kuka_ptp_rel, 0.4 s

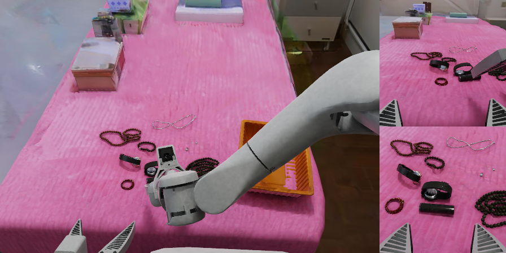R joints 58 -6 -126 -124 144 28 -63, 480 123 78, 63 19 -75, 29 -96 0, 84. L joints 126 -17 -6 -162 5 18 -20, 336 248 104, 92 -3 -39, -2 -100 3, 119. Camera -57 21 805, 72 5 -69, 5 -100 -2

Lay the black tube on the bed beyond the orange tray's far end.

R: PTP_REL {A1 1.30, A2 6.93, A3 -1.47, A4 4.35, A5 5.89, A6 4.88, A7 1.86}
R: GRIP(86.1)
